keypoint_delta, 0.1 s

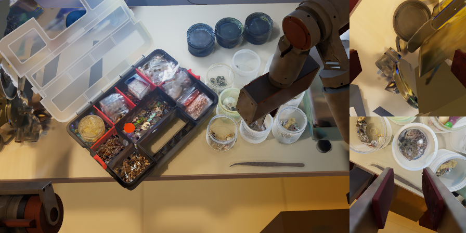R 195 848 399, 1 100 -1, 84 0 54, 26. L -421 870 399, 0 100 -1, -75 1 66, 84. Camera 986, 0 91 42, 100 0 0

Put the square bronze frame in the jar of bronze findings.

R499477492500500499500500499 L500500500500500500500499500
